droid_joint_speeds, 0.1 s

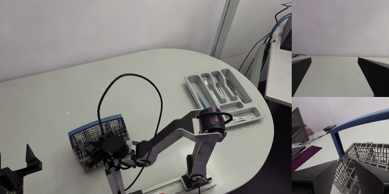R joints 69 91 32 38 22 29, 216 63 159, 67 65 -35, 57 -76 -32, 33. L joints 4 1 2 -1 5 -4, 238 292 232, 100 0 1, 0 -100 3, 89. Camera -213 -5 867, 62 -23 -75, -34 -94 0

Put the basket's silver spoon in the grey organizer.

[-0.01, 0.00, 0.00, -0.01, -0.01, 0.00, 0.64, 0.00, 0.00, 0.00, 0.00, 0.00, 0.00, 0.00]
